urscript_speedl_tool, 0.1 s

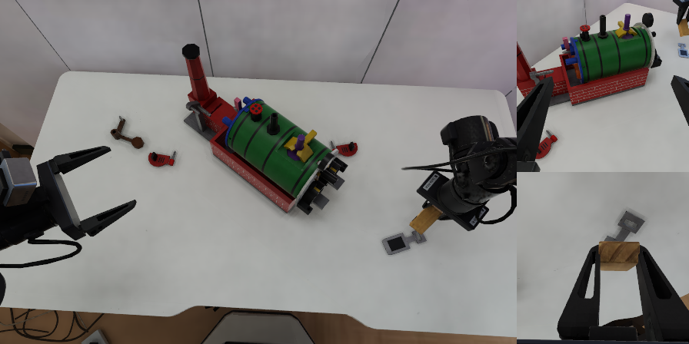R 344 630 185, 8 100 3, 71 -3 -70, 29. L -213 454 182, 84 14 52, 53 1 -85, 97. Camera 729, 0 92 39, 100 0 0

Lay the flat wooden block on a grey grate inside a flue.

speedl(in_tool([-0.025, -0.038, -0.021, 0.22, -0.07, 0.64]), a=5) # right
rq_move(255) # right
speedl(in_tool([0.000, 0.000, 0.000, 0.00, 0.00, 0.00]), a=5) # left
rq_move(1) # left
